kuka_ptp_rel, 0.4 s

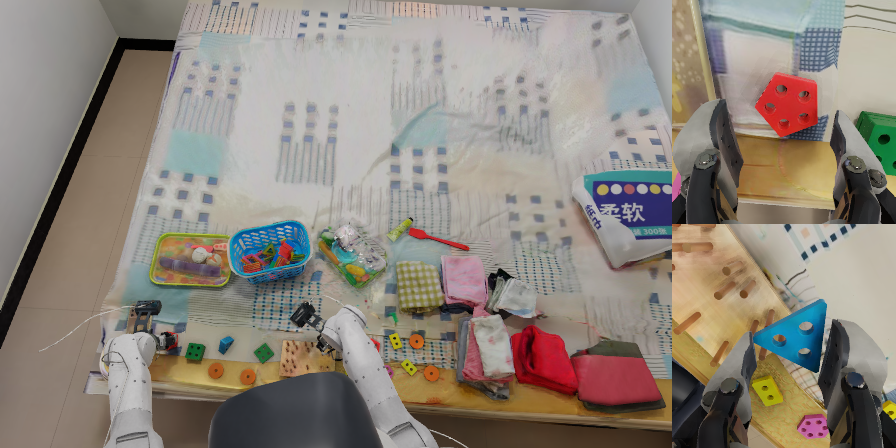R joints -81 -93 69 -76 -93 -26 73, 396 -34 88, 18 21 -96, 75 -66 0, 46. L joints 79 -70 -96 -49 77 -21 -42, 430 458 53, 39 -1 -92, -2 -100 0, 65. Camera 55 -38 1428, 47 -3 -88, -6 -100 0

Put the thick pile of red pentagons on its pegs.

R: PTP_REL {A1 5.34, A2 0.38, A3 -7.43, A4 6.01, A5 2.58, A6 -17.23, A7 -1.99}
R: GRIP(39.0)
L: GRIP(65.3)
